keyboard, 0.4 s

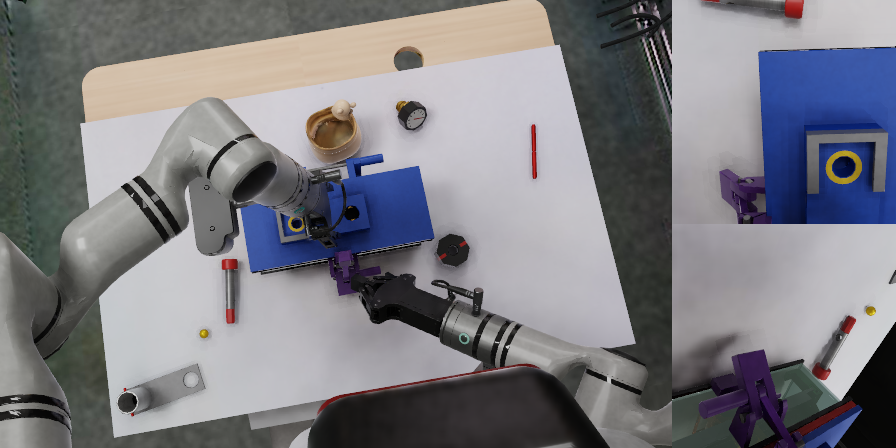R 29 828 72, -79 47 38, -61 -61 -51, 0. L -10 837 169, 25 97 4, -16 0 99, 62. Camera 984, 0 98 18, 100 0 0

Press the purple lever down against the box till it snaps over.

R> a4 f105 s14 i2 q1 l1 L> d8 f26 w1 x4
